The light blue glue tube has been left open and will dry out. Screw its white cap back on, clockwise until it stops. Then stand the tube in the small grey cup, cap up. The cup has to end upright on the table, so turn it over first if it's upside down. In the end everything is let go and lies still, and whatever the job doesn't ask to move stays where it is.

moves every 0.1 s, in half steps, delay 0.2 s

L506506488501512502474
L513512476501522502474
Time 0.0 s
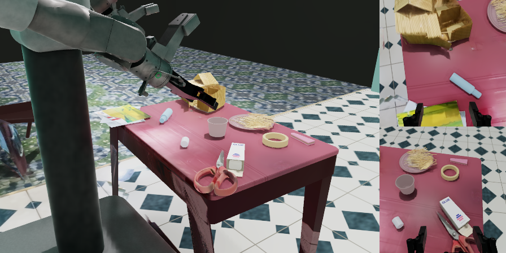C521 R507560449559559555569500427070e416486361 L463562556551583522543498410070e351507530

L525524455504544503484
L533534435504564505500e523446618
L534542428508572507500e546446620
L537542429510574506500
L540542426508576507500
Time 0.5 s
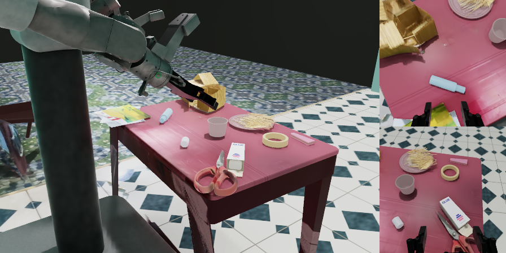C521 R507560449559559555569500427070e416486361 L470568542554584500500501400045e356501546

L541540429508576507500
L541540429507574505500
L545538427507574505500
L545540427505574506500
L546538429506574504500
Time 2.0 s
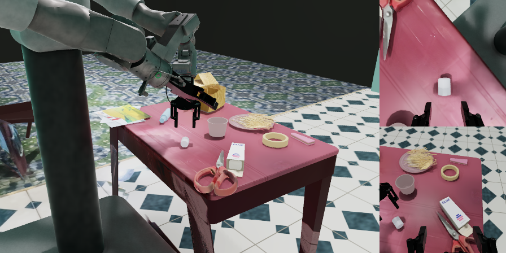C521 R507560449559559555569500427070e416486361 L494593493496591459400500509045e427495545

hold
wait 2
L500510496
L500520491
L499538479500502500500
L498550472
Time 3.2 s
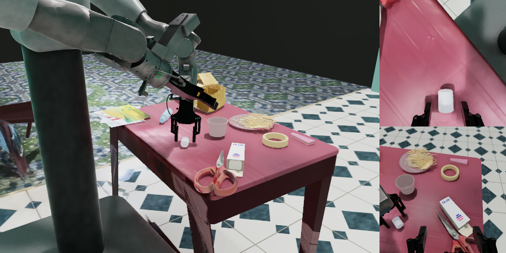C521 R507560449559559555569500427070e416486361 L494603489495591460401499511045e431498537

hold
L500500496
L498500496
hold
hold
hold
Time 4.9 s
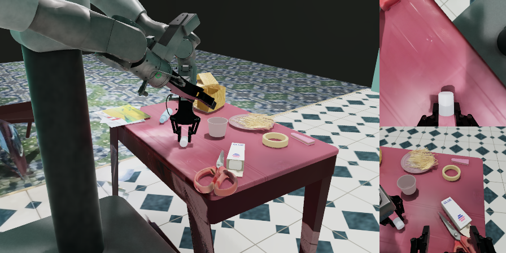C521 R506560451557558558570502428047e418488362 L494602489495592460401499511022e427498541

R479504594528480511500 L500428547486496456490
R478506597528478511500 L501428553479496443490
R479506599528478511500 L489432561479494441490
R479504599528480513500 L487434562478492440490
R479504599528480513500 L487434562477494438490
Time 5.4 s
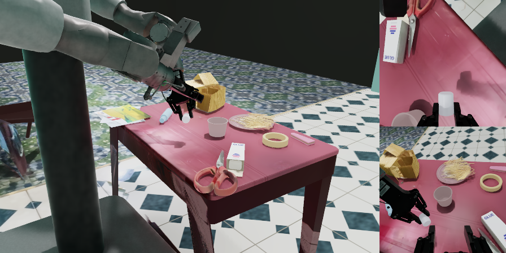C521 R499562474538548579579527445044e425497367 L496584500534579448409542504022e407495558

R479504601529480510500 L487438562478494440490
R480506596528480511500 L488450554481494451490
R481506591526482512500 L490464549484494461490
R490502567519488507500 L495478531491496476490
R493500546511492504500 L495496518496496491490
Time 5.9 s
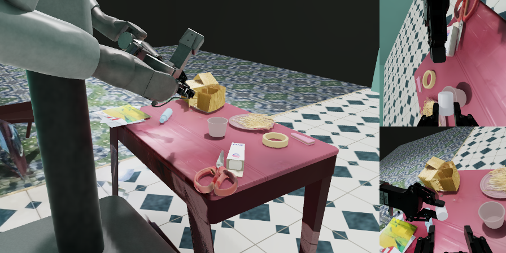C521 R492564498518529594583547470044e434509377 L495568513568540438442581489022e387493564

R497500521505496502500 L500496504
R500498509
hold
hold
hold
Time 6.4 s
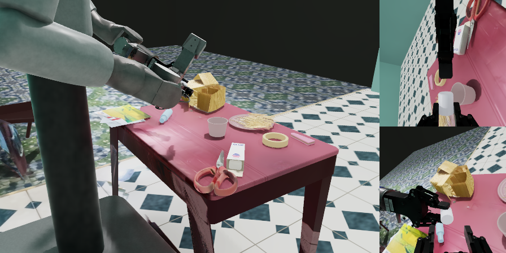C521 R492564504514525596583550475044e438513383 L494567515570536439446583487022e386493564

R499500507
R500502513
R503504525
R505506533
R504506536
R504508536500498500500
R503506525
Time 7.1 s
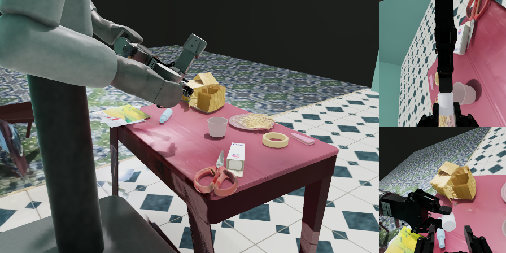C521 R492565510514524596583550475044e439515387 L494567515570536439446583487022e385493564

R503502516
R502502508
hold
R500502500500500500460
R500502500500500500460
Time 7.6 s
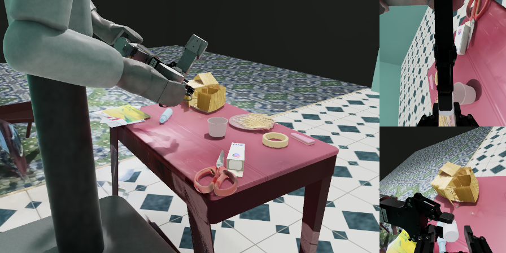C521 R493566514513524596583550476044e441516390 L494567515570536439446583487022e385493564

R500500500500500500469
R500500500500500500478
R500500500500500500478
R500500500500500500478
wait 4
L501500502500500500527
L501500502500500500527
L500500500500500500522
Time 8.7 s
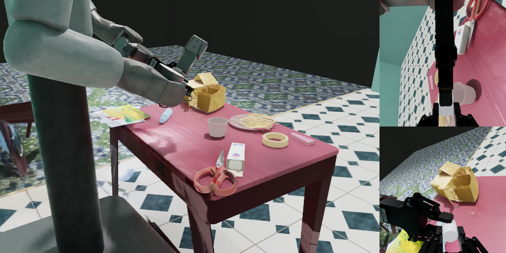C521 R493566514513524596583550476022e441516390 L494567515570536439446583487026e385493564

L500500500500500500506
hold
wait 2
L497498504
L492496506
R498498496 L475492523504500503500
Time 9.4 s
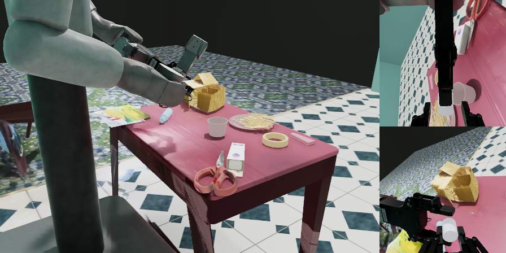C521 R493566514513524596583550476022e441516390 L494567515570536439446583487048e384492565

R498498492 L462490536506500508500
R496494473500498491490 L462510554520500524500
R497490457499494485490 L469526559532500535500
R498486459497486461490 L478538561539500545500
R501482466496478440490 L484548559545500552500
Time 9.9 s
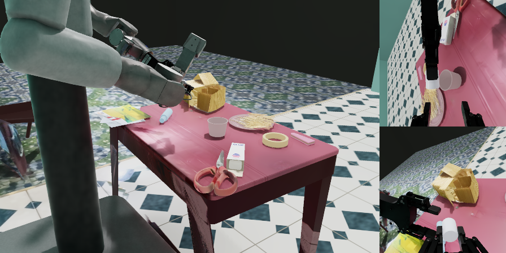C521 R492564510512523597586545478022e442515386 L486570526563556446432574497048e382487568

R500480478495474429490 L487548557547500551500
R504480485496472422490 L490548554545500552500
R506478490497470419490 L490550554545500552500
R508478489497470419490 L492552557547500551500
R508476489497470419490 L495542545536500543500
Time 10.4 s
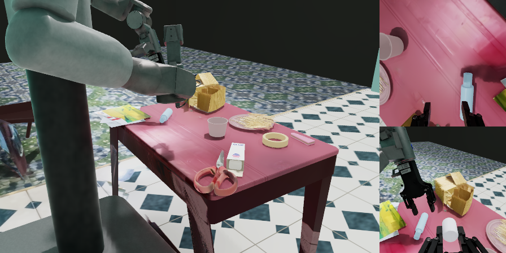C521 R493559504504521598598480500022e450512378 L480585542524595480406527518048e392483570

R508476489496470422490 L499530529525500530500
R508476489498470421490 L499518521516500515500
R508476489497470419490 L499508507505500506500
R506476490497470419490 L498502505
R506472490497470419490
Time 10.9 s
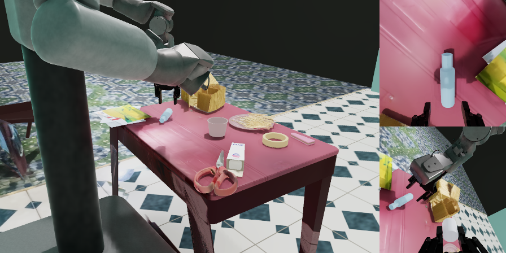C521 R494554501494526596554420525022e461509373 L478593550500600500402500521048e407486566

R505474491497470424490
R505474491499472428490
R504482494499480447490
R500488496500486467490
R499492498499492485490 Le506490504
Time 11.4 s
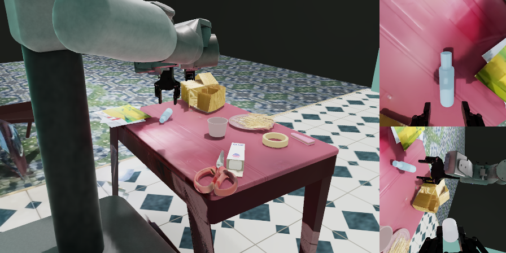C521 R496549499491534593486407533022e469504368 L478593550500600500402500521048e408485566

Le506490504
L502498504
hold
hold
hold
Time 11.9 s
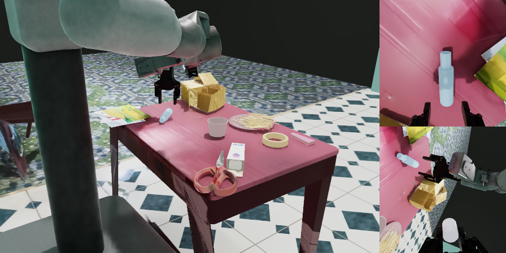C521 R496548499490535593479408533022e471503367 L478592550500600500402500521048e409485566

hold
hold
hold
L500512500
L498524501
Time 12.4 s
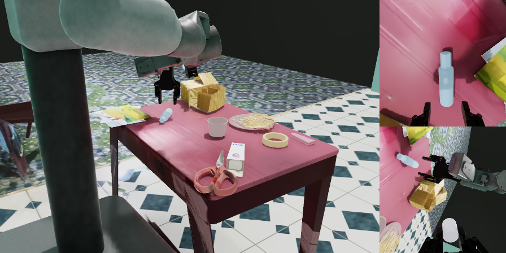C521 R496548499490535593479408533022e471503367 L478592550500600500402500521048e409485565

L494546501
L494564501
L491556500
L491540500
L496520500
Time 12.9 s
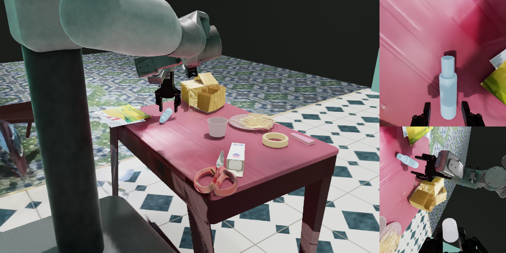C521 R496548499490535593479408533022e471503367 L478603550500600500402500521048e411488563

L496508497
hold
hold
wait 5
L500500500500500500460
L500500500500500500460
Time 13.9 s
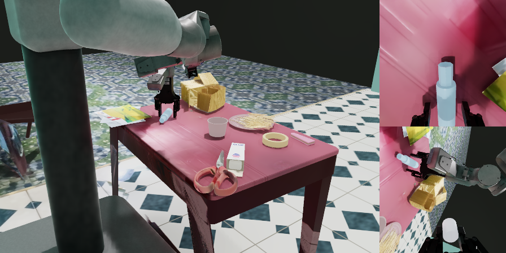C521 R496548499490535593479408533022e471503367 L478605550500600500402500521048e412490561

L500500500500500500466
L500500500500500500478
L500500500500500500478
L500500500500500500478
R499506512 L500486500
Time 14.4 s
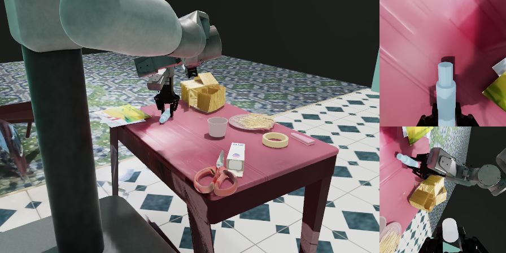C521 R496548499490535593479408533022e471504368 L478605550500600500402500521024e410489562

R497512526 L502470499499498498490
R497516535 L515438489494492483490
R498514537 L526416476488486470490
R500508522 L534406459479478457490
R500502509 L539402448473470444490
L532406442472470442490
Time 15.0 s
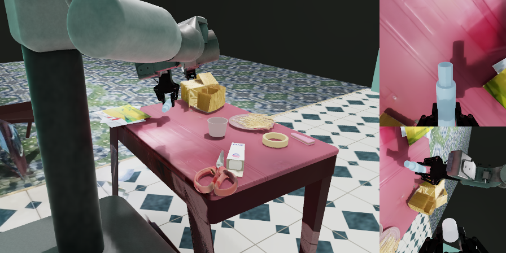C521 R495551505489535593479408533022e471507373 L483590545520598493403521510024e399486567

L530410441472470442490
L530412441471470445490
L524418444473472449490
L518440458482480462490
L508464470486488476490
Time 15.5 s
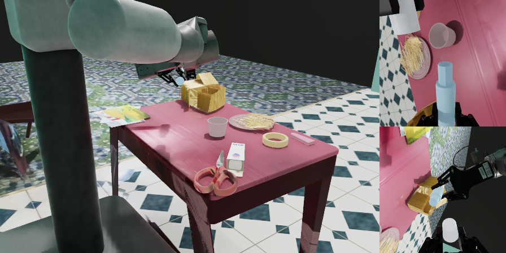C521 R495551505489535593479408533022e471507373 L493566532571569485430566474024e378485569

L506482488492494488490
L498494496
L501496502
hold
hold
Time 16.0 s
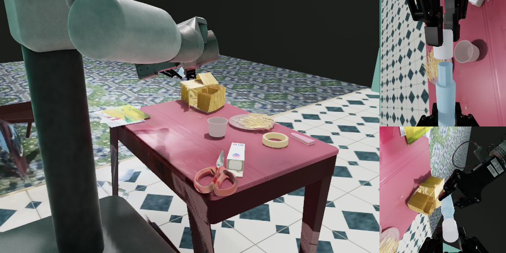C521 R495551505490535593479408533022e471508374 L494561528578561485438571466024e374487567

R498502505
R494504512500502500490
R493506519
R494508520
R498508523
R497510526
R498510523
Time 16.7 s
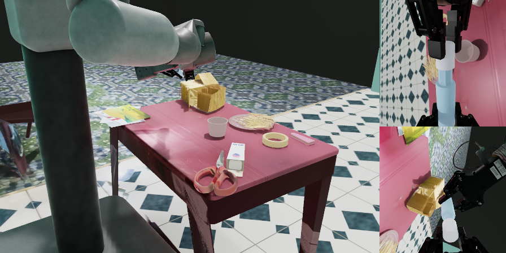C521 R494552510490535593479408533022e470510377 L494561528578561485438571466024e374487567

R497508521
R498506514
R498504510
R498504505497508521490 L501498493
R499502503497516544490 L502496490
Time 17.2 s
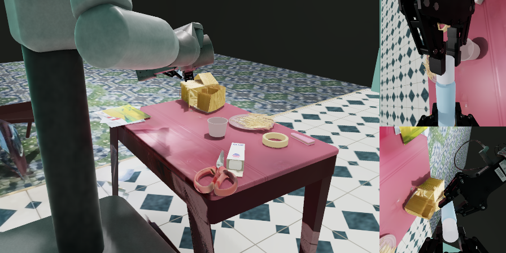C521 R494554514490535593479408533022e469512381 L494562530578561486438571466024e374487567

R498502501494524563490 L503496488
R498502501492530575490 L502496486
R497502499491532579490 L502496486
R499500498491532579490 L502496486
R499502498493530579490 L502496486
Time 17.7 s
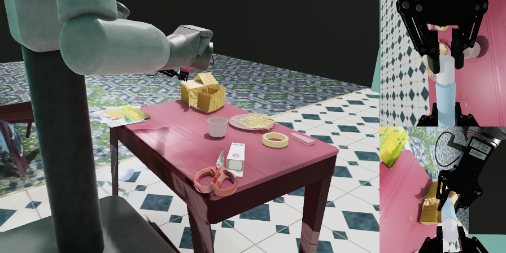C521 R494554515491535593541416536022e462515385 L494562530578561487438571466024e374487567

R497502499493530579490 L500496487
R497502499491532579490 L500496491
R497502499491532579490 L501496493
R499502498493530579490 L502498495
R499502498491530579490 L500498496
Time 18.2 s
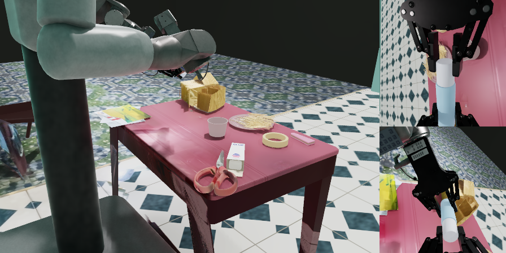C521 R493554515491535593594472520022e451517390 L494561529578561486438571466024e374487567

R500502500491532579490 L500498496
R500502500491532579490 L501498497
R500502500491532579490 L503498496
R498502501493532579490e474500528 L503498496
R500500500500500500490 L501498497
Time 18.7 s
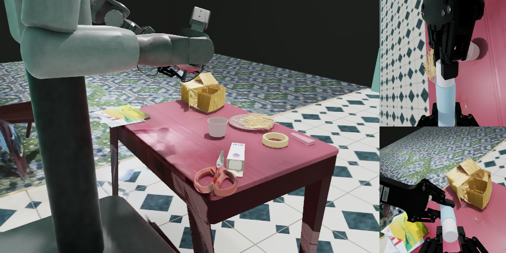C521 R494554515491536593589545491022e442519397 L494561529578561485438571466024e374487567

R500500500500500500490 L500498496
R497502499497508521490 L500498496
R500500500501506511490
R498500496
hold
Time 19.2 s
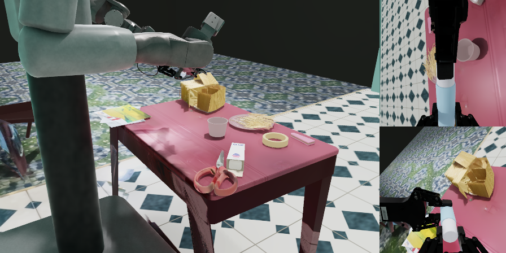C521 R494554515491536593580558485022e440519399 L494561529578561485438571466024e374487567

hold
R500500500499502507490
R500500500498506514490
R500500500500500500490
R500500500500500500490
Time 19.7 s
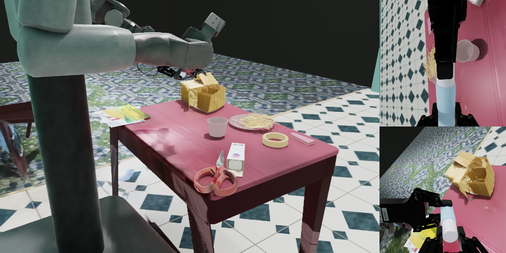C521 R494554514491536593577562484022e440519400 L494561529578561485438571466024e374487567

hold
hold
hold
hold
L500500500500500500529
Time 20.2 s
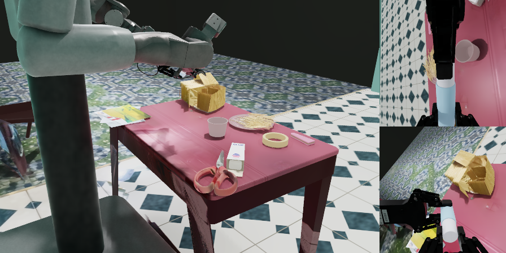C521 R494554514491536593577562484022e439519400 L494561529578561485438571466024e374487567

L500500500500500500529
L500502504500498500524
L498508514503496501507
L497508512
L498504505
L498504505
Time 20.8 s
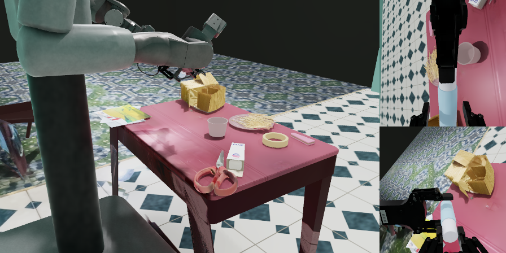C521 R494554514491536593577562484022e439519400 L495561528578560485439571466051e374487567

L499502503
L499500503
hold
L482486504
Re519500480 L467474505
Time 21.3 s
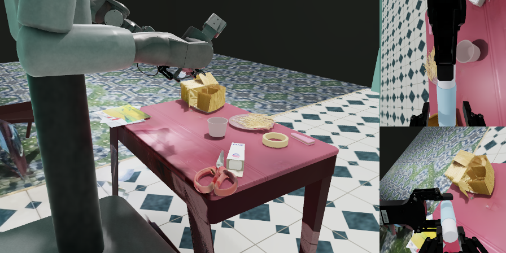C521 R494554514491536593577562484022e440519400 L494561528578561485439571466051e372486567

R504502500494494496490e539502475 L448466521
R509508496486488489490 L437462530
R525508497477478480490 L448474536
R533512495467470474490 L466488532
R547508495462466467490 L484496519
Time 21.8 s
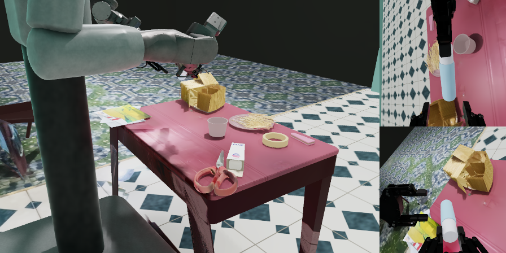C521 R494556514485546588582556485022e451518398 L482554534578560485439571466051e364478569

R546508498460462468490 L495498507
R547510497459460466490
R549512496459462466490
R551512496459462466490
R550512494459462466490
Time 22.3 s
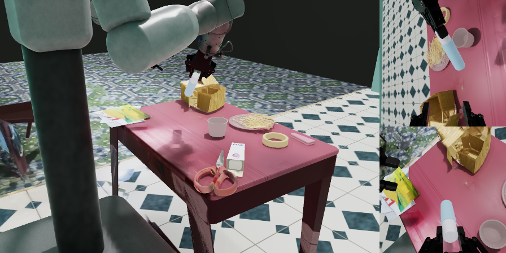C521 R504561512477579557596528500022e482513403 L480554537578561486439571466051e361474569

R554512492459462464490
R554512492459462464490
R553510495459464466490
R549508496460464468490
R539506497471474476490e541428567
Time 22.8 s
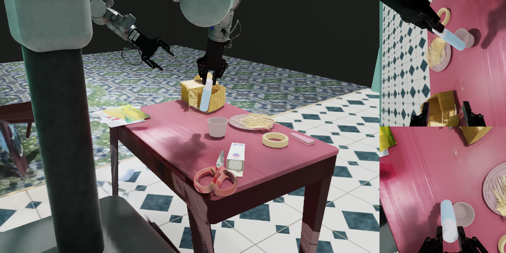C521 R514565509490598517596505528022e506497418 L480553536578560485439571466051e361474569

R530504497481484484490e528444544
R524502495490492489490
R512500497
R505502496
R505502496
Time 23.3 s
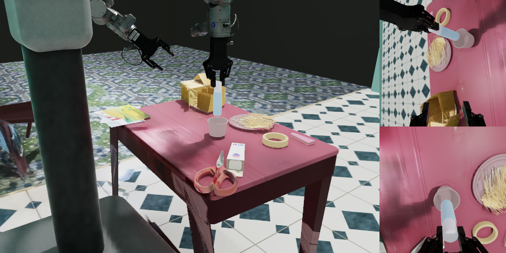C521 R519566509501600501591498542022e513485430 L480553536578560485439571466051e361474569

R505502496
R505502496
R503502496
hold
hold
hold
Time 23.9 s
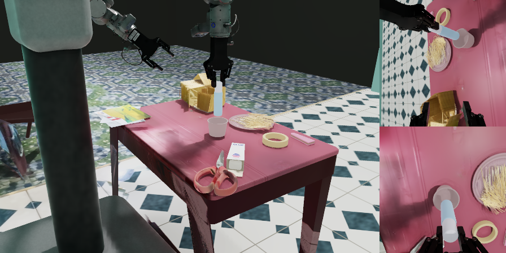C521 R520566509501600501591498542022e513486430 L480553536578560485439571466051e361474569

R502512499
R500524500
R496550500
R495566503
R493566499e482520513
R493554499e484514512
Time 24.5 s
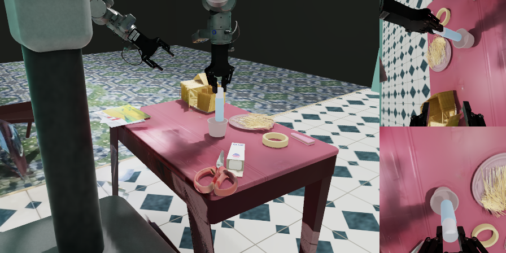C521 R521574509502600501591497542022e511488431 L480553536578560485439571466051e361474569

R496534497
R495520498
R496508502
R496504502
R496504500
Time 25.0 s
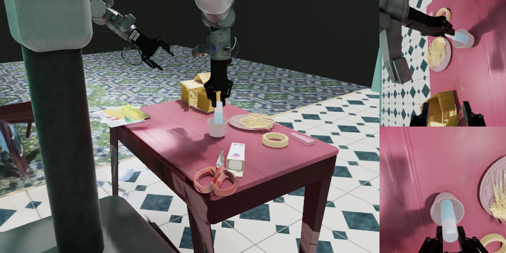C521 R520582509502600501591498541022e508491433 L480553536578560485439571466051e361474569

R496504500
R496504500
R496504500
R496502500
R496502500
R496504500501500502528
R497504499501500502528
R497502499498500501523
R503498501500500500507
hold
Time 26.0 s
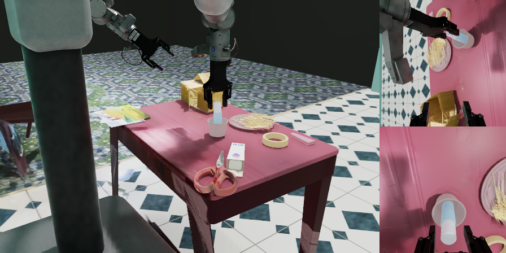C521 R519583509501600501591499541048e508491433 L480553536578560485439571466051e361474569

hold
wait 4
R500486500
R500472500
R500446500
R502428499
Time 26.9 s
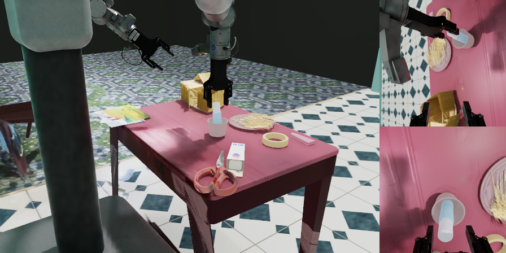C521 R520580509501600501591499541049e509490432 L480553536578560485439571466051e361474569

R504436503
R503456501
R499480498
R499494498e508486503
Re505490502
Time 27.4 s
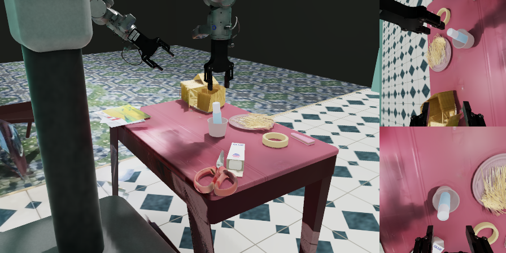C521 R520567509501600502591498541049e513485430 L480553536578560485439571466051e361474569

R504500498
hold
hold
hold
hold
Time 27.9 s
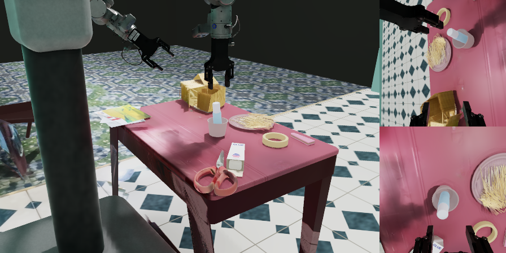C521 R520567509501600501591498541049e514483430 L480553536578560485439571466051e361474569

hold
hold
hold
hold
hold
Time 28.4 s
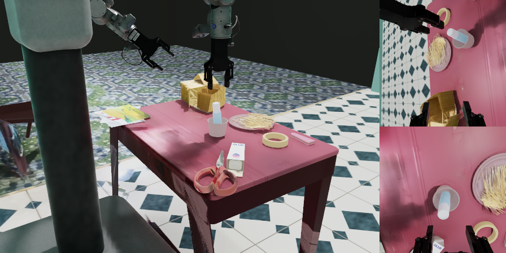C521 R520567509501600501591499542049e514483430 L480553536578560485439571466051e361474569

hold
hold
hold
hold
hold
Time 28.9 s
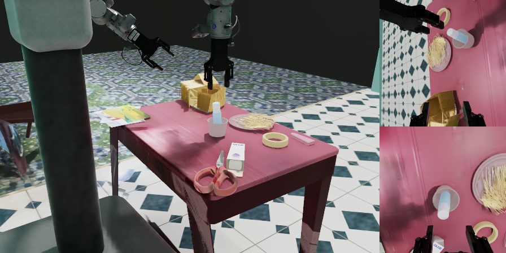C521 R520567509501600501591499542049e514483430 L480553536578560485439571466051e361474569

hold
hold
hold
hold
hold
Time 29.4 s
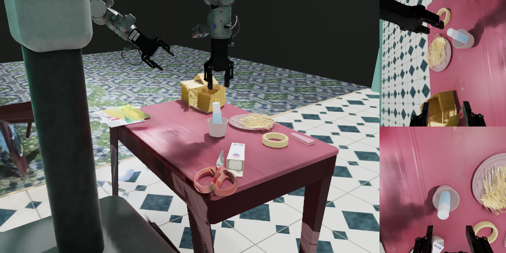C521 R520567509501600501591499542049e514483430 L480553536578560485439571466051e361474569

done
